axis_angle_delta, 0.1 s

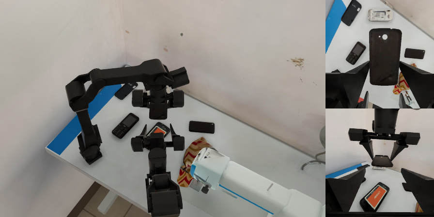R 233 93 154, 64 77 -4, 77 -63 6, 86. L 288 162 161, 12 15 -98, 77 -64 0, 66. Camera -138 -379 1133, 37 44 -82, 77 -63 0

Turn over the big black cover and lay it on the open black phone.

right position: 0.4 0.6 0.0; rotation: 0.43 -0.62 -0.66 0.5
left gripper: 6.3
